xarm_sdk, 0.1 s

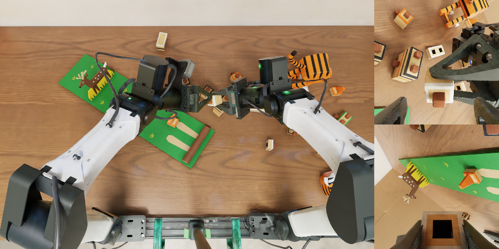R 361 -57 156, 26 78 -57, -77 -19 -61, 31. L 353 -11 191, 30 -79 -53, -42 -61 67, 59. Camera 65 33 784, 33 -1 -95, -1 -100 0
right.set_servo_cartesian([361.4, -57.5, 155.7, -133.5, 33.3, -46.1])
right.set_gripper_position(285)
left.set_servo_cartesian([352.9, -11.2, 191.1, 128.6, -31.2, -1.5])
left.set_gripper_position(539)

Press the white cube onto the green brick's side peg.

right.set_servo_cartesian([366.3, -58.5, 163.6, -131.8, 32.6, -44.7])
right.set_gripper_position(0)
left.set_servo_cartesian([352.7, -11.2, 191.0, 128.7, -31.2, -1.5])
left.set_gripper_position(548)
